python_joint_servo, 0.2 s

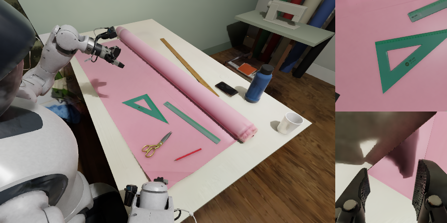R joints -113 30 95 -134 -87 -27 6, 314 -220 34, 27 33 -91, 57 71 42, 45. L joints 62 -29 -105 -122 16 11 -79, 460 339 311, 78 -23 -58, -26 -96 3, 121. Camera 216 -409 748, 39 55 -74, 82 -58 0
right.servo_j([-1.972, 0.528, 1.660, -2.345, -1.519, -0.473, 0.098])
right.gripper.move(0.045)
left.servo_j([1.090, -0.509, -1.840, -2.122, 0.280, 0.194, -1.378])
left.gripper.move(0.121)

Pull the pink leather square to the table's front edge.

right.servo_j([-1.889, 0.466, 1.548, -2.361, -1.605, -0.418, 0.065])
